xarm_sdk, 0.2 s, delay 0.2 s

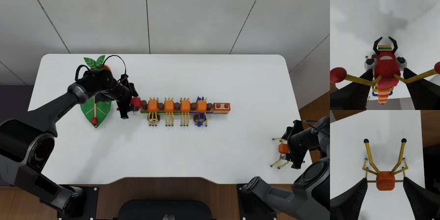R 155 -451 93, 1 0 -100, -96 28 -1, 69. L 333 103 119, 7 -39 -92, 100 4 5, 55. Camera -1 -1 854, 38 -1 -93, -2 -100 1
right.set_servo_cartesian([155.5, -450.6, 93.3, -179.2, 0.1, -106.1])
right.set_gripper_position(588)
left.set_servo_cartesian([333.3, 103.3, 118.8, 176.6, 22.8, 91.0])
left.set_gripper_position(469)

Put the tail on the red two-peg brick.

right.set_servo_cartesian([155.3, -450.7, 92.1, -179.6, 0.0, -106.1])
right.set_gripper_position(234)
left.set_servo_cartesian([331.7, 101.5, 119.0, 176.7, 22.9, 90.6])
left.set_gripper_position(474)
